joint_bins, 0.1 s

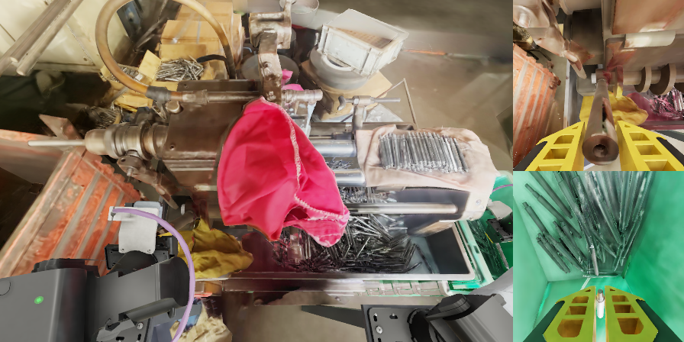R joints -59 175 126 -38 15 -64, 228 -761 -238, -18 -18 -97, 11 -98 17, 4. L joints -73 54 28 -51 -41 -66, 149 191 82, 67 3 -74, -1 -100 -5, 26. Camera 48 1 539, 48 1 -88, 1 -100 -1

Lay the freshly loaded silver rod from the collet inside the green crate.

128 139 140 124 128 128 0 128 128 128 128 128 128 0
